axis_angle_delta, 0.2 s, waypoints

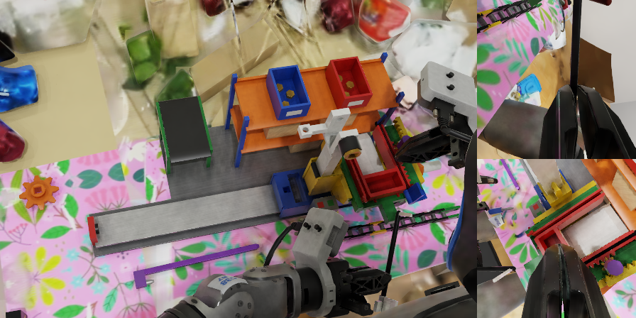R 238 -140 143, 15 63 -77, 84 -49 -24, 0. L 116 -79 79, -4 -95 -32, -50 -25 83, 5. Camera 20 194 715, 40 -21 -89, -28 -95 10

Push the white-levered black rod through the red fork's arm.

right position: 0.8 0.7 -0.7; rotation: -0.57 -0.45 0.69 10.9
left position: 0.2 -0.8 0.8; rotation: -0.59 0.62 0.51 11.5; gripper: 0.0
